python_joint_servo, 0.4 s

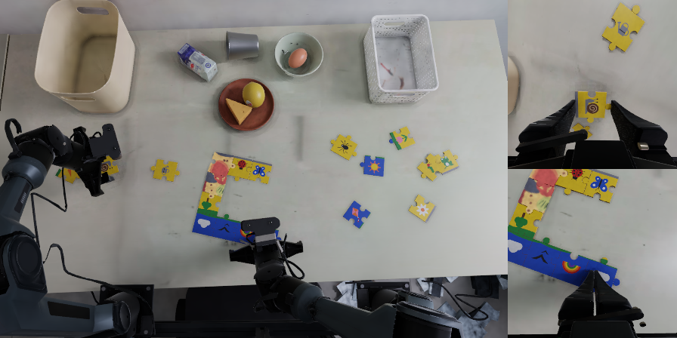R joints 76 107 -46 -40 32 103, 156 -20 16, 39 6 -92, 11 -99 -2, 0. L joints 15 111 -65 -6 50 89, 334 368 45, 4 -8 -100, -94 -33 -1, 63. Camera 156 7 834, 21 -1 -98, -1 -100 0
right.servo_j([1.322, 1.860, -0.808, -0.696, 0.557, 1.802])
right.gripper.move(0.000)
left.servo_j([0.255, 1.940, -1.129, -0.103, 0.869, 1.548])
left.gripper.move(0.063)

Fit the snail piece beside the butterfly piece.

right.servo_j([1.318, 1.872, -0.812, -0.674, 0.565, 1.786])
left.servo_j([0.050, 1.912, -1.069, -0.118, 0.843, 1.450])
left.gripper.move(0.061)
